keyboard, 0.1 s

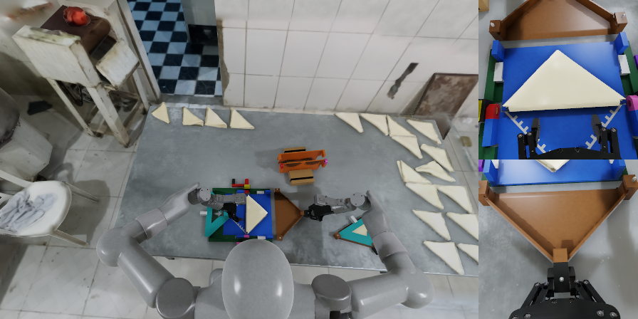R 334 1195 365, -71 70 1, 2 0 100, 18. L 5 1172 369, 67 74 -1, -2 0 -100, 69. Camera 1227, 0 87 49, 100 0 0

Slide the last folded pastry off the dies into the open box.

R> a4 f2 i1 x14 L> f5 j4
